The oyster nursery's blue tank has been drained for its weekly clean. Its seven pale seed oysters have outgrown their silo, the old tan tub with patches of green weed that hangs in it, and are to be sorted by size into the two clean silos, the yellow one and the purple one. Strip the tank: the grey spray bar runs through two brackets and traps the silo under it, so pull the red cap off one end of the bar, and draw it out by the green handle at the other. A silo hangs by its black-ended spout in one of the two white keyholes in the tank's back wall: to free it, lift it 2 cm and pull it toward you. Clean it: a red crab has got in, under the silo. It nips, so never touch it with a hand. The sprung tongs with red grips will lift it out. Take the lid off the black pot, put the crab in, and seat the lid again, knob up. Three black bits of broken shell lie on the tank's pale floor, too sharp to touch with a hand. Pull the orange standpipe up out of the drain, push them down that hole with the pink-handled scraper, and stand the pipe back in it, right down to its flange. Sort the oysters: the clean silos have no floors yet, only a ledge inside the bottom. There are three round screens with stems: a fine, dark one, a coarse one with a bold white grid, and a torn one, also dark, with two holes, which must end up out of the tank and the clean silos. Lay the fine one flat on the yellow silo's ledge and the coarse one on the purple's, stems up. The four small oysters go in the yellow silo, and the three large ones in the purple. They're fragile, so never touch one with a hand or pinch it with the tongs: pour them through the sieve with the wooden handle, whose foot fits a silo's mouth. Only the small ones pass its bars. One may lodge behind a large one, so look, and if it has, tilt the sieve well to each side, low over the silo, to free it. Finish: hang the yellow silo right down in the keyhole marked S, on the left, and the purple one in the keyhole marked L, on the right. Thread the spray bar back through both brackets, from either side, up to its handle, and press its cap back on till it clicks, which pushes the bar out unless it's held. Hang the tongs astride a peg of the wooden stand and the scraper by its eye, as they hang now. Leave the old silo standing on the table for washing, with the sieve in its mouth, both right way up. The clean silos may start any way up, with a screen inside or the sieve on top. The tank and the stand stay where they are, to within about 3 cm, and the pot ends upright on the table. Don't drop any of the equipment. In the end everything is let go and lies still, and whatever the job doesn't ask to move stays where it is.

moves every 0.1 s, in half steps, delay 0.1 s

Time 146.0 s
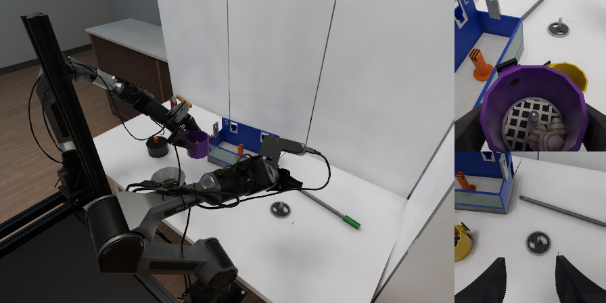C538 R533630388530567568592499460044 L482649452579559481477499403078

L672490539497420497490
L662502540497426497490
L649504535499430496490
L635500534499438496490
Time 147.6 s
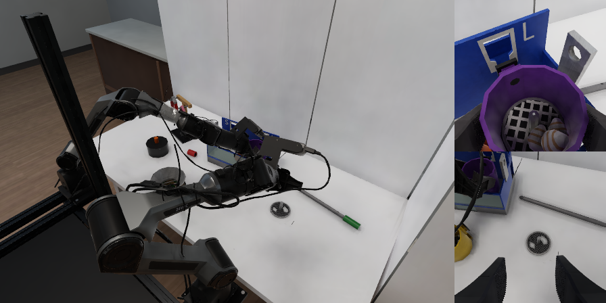C538 R533630388530567568592499460044 L531663459571560537547500412078

L504476507503498495490
L504480507
L503486503
L501492504
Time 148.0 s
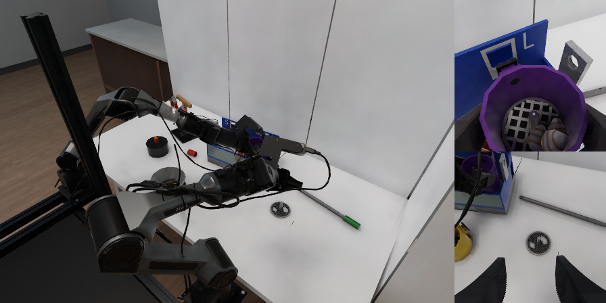C538 R533630388530567568592499460044 L532661459572558538547500412078

L500498503
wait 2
L501500504
L502498506
L504498507502498499490
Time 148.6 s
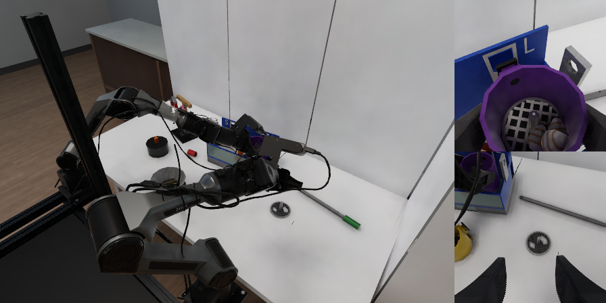C538 R533630388530567568592499460044 L532660459572557538547500412078

L504500507
L501504507
L501508504
L500510503
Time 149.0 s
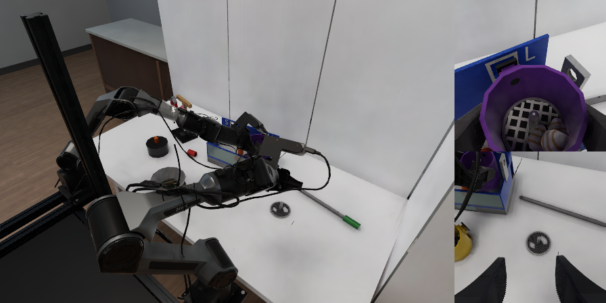C538 R533630388530567568592499460044 L533658460573556539547499412078

L498510501
L498512501
L498512501
L498512501
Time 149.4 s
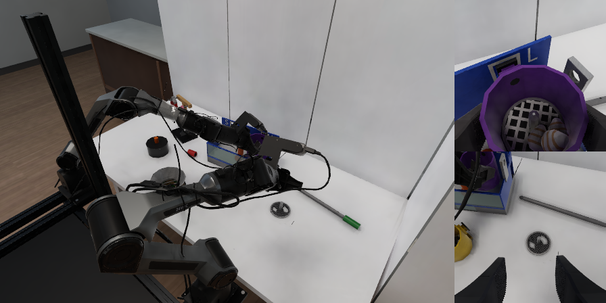C538 R533630388530567568592499460044 L533658461573556539548499412078

L500510500
L500508500
L500504500
hold
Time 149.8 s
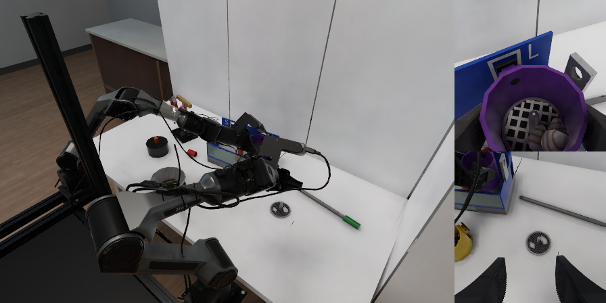C538 R533630388530567568592499460044 L533660461572557539548500412078

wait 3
L501500502
L503500503
L504500505
L504502505
L504502505
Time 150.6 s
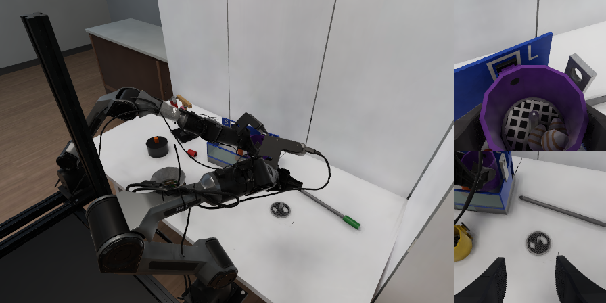C538 R533630388530567568592499460044 L533659461572557539548500412078

L503502503
hold
hold
hold
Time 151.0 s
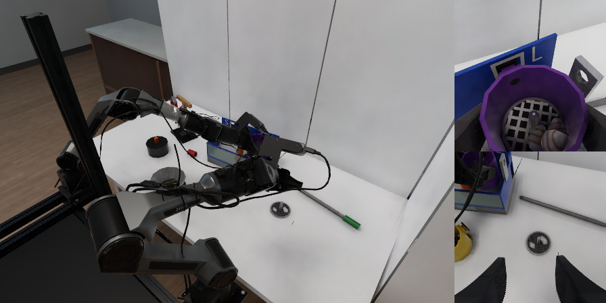C538 R533630388530567568592499460044 L533660462572557540548500412078

hold
L501502502
L502500506
L504502507
L504500507
L499504506
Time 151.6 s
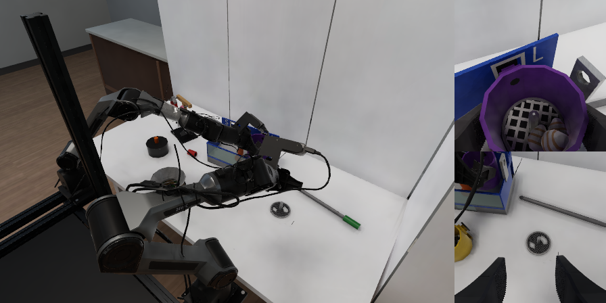C538 R533630388530567568592499460044 L534660463572557540548500412078

L497506505
L498516504
L495526504
L499532498
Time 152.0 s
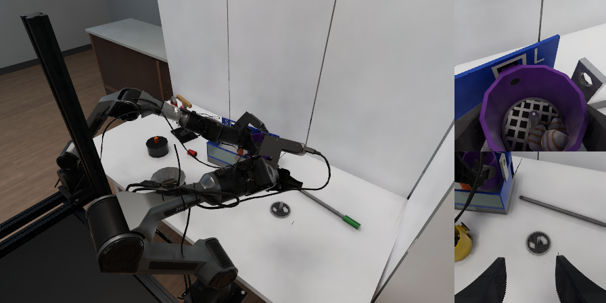C538 R533630388530567568592499460044 L534660463572556540548500412078

L502534493
L502528493
L499524496
L497520497
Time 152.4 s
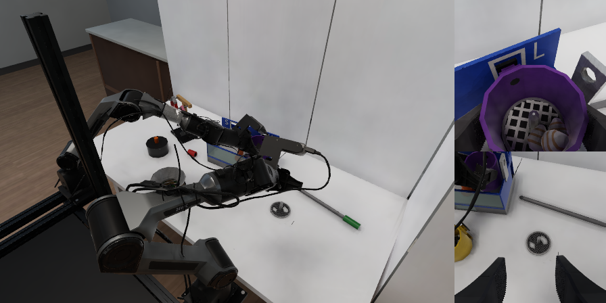C538 R533630388530567568592499460044 L534664463572556540548500412078

L499512498
L499504498
L497504500
L497504500
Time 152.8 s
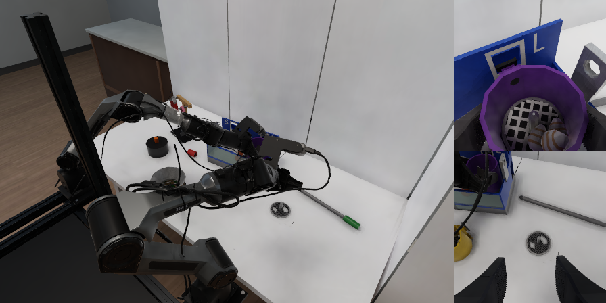C538 R533630388530567568592499460044 L534664463572557540548500412078

L497504500
L497504500
hold
hold
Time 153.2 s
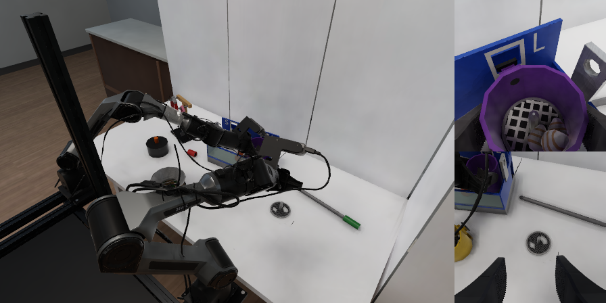C538 R533630388530567568592499460044 L534665463572556540548500412078

hold
hold
R500500500500500500540 L500502500500500500514
R500500500500500500540 L500502500500500500512
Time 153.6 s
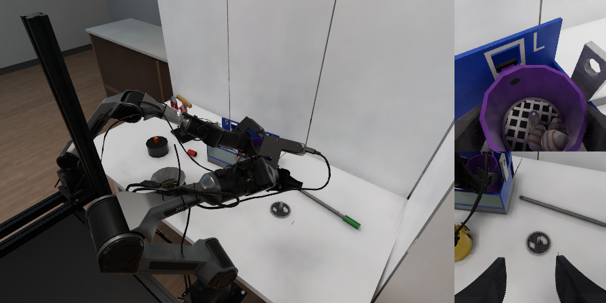C538 R533630388530567568592499460057 L534665463572556540548500412078

R500500500500500500540 L499502498500502500511
R500500500500500500521
R500500500500500500508
L503496497
